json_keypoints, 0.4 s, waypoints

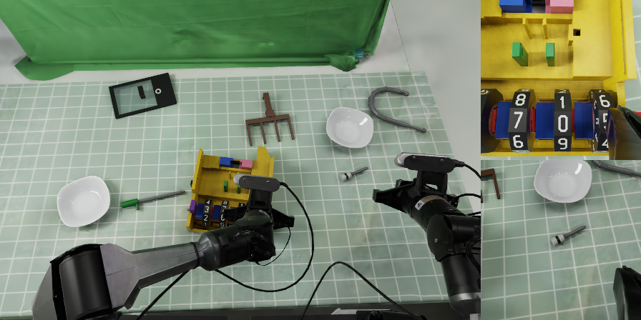R 261 -325 203, 64 -7 -77, -8 -100 3, 0. L 245 -45 102, 51 -7 -86, -13 -99 0, 0. Camera -1 -1 860, 44 0 -90, 0 -100 0
{"right": {"points": [185.0, -316.6, 295.3, 262.1, -315.1, 202.8, 260.5, -335.1, 203.3]}, "left": {"points": [183.7, -36.8, 205.3, 243.5, -54.5, 102.3, 246.0, -34.7, 102.2]}}

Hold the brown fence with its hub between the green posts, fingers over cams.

{"right": {"points": [185.0, -316.6, 295.3, 262.0, -315.2, 202.8, 260.4, -335.2, 203.3]}, "left": {"points": [144.4, -30.2, 190.9, 204.3, -48.5, 88.1, 207.0, -28.7, 88.1]}}
